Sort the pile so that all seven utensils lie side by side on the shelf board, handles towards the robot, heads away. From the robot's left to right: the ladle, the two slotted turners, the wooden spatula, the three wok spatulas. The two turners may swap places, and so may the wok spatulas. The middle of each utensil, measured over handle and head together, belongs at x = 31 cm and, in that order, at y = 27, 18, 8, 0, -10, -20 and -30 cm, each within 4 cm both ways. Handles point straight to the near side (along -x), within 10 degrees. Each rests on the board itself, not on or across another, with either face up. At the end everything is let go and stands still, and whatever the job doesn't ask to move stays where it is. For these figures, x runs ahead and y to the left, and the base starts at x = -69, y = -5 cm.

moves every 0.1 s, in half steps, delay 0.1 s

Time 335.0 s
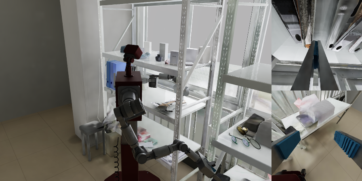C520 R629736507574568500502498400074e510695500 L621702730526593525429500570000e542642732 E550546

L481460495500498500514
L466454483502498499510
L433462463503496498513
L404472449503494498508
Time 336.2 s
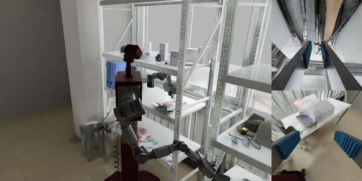C520 R629736507574568500501498400074e510695500 L594691714527591530425501566020e537645737 E550546

hold
L504510505498500501500
L510520510498500504500
L510532510497500505500
L509538508
L505538506497502502500
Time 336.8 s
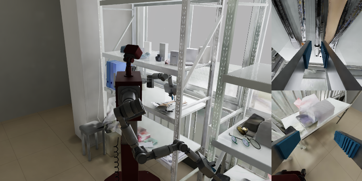C520 R629736507574568500501498400074e510695500 L595695715525593528425501566020e536646738 E550546

L502534503
L501524502
L500516500
L500508500
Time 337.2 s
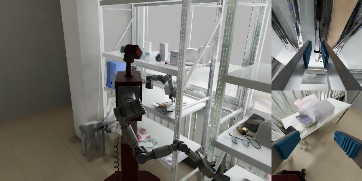C520 R629736507574568500501498400074e510695500 L596701716524593526425501566020e535648738 E550546

hold
hold
hold
L503502500
hold
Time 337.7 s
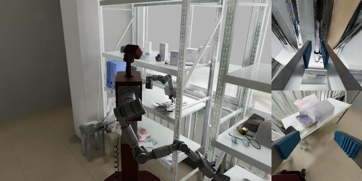C520 R629736507574568500501498400074e510695500 L596702716524593527425501566020e534648738 E550546

L500504500
L500506500
L500506500
L500504500
